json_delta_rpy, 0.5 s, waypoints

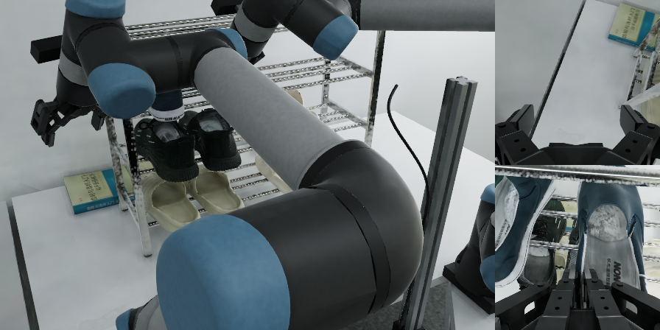R 384 171 434, 59 12 -79, 17 -99 -3, 5. L 311 493 401, 46 18 -87, 36 -93 0, 85. Camera -544 555 787, 79 -37 -49, -42 -91 0

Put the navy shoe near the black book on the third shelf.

{"right": {"position": {"x": 44.9, "y": 25.5, "z": -7.3}, "rotation": {"roll": -0.4, "pitch": 0.3, "yaw": -1.9}, "grip": 0.00}, "left": {"position": {"x": -0.1, "y": 0.0, "z": 0.0}}}
